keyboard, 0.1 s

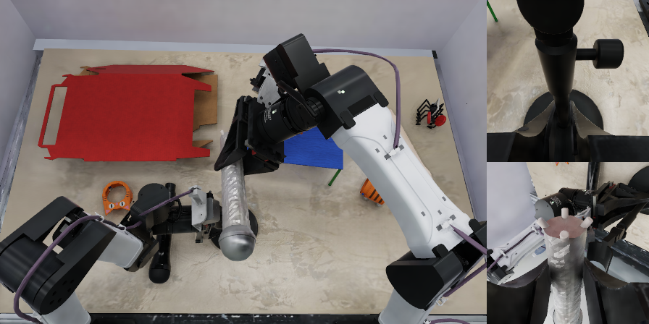R -6 581 258, -68 73 -2, 73 68 -8, 36. L 6 805 220, 98 15 10, 10 -1 -99, 13. Camera 862, 3 91 41, 100 -3 0

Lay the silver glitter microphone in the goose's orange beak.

R> d10 r4 i1 e3 j1 x16 L> a1 f1 z32
